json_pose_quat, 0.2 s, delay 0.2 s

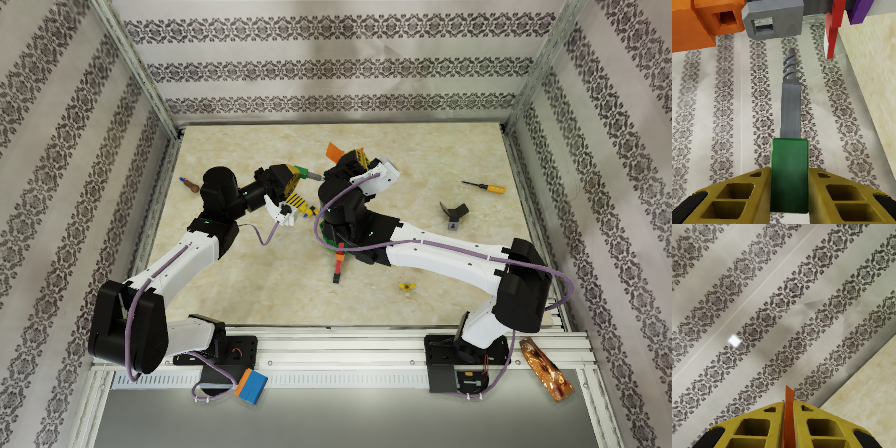R 319 -41 367, 97 -23 -3, -17 -66 -73, 4. L 342 104 278, 61 -79 -11, 2 15 -99, 18. Camera -173 -11 966, 49 2 -87, 0 -100 -2
{"right": {"position": [0.319, -0.041, 0.367], "rotation": [0.205, -0.619, 0.359, -0.667], "gripper": 0.004}, "left": {"position": [0.342, 0.104, 0.278], "rotation": [0.250, -0.201, 0.716, -0.620], "gripper": 0.018}}

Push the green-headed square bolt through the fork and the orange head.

{"right": {"position": [0.320, -0.042, 0.361], "rotation": [0.207, -0.619, 0.361, -0.666], "gripper": 0.000}, "left": {"gripper": 0.000}}
